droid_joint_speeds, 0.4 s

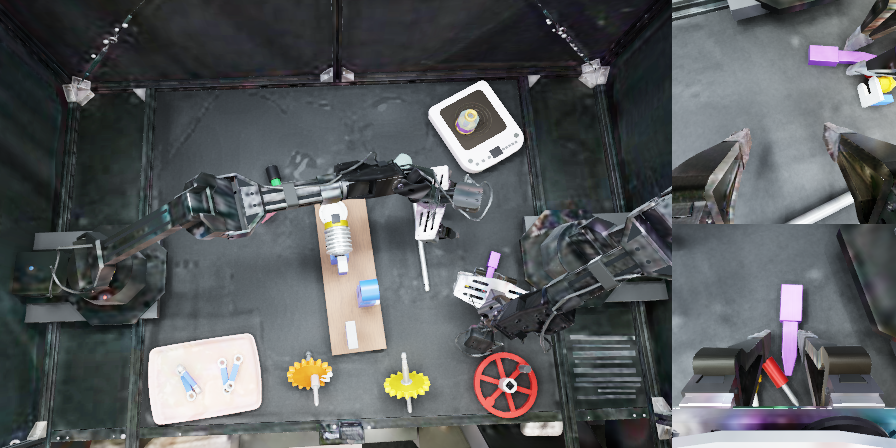R joints 33 3 53 -22 60 -21, -27 -298 16, 48 -15 -87, -32 -95 -1, 22. L joints 13 55 -42 -34 40 48, 80 -230 62, -22 -68 -70, -96 27 4, 54. Camera -158 24 1053, 23 -1 -97, -4 -100 0

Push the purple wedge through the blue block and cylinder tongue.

[0.00, 0.00, 0.00, 0.00, 0.00, 0.00, 0.61, 0.00, 0.00, 0.00, 0.00, 0.00, 0.00, 0.00]
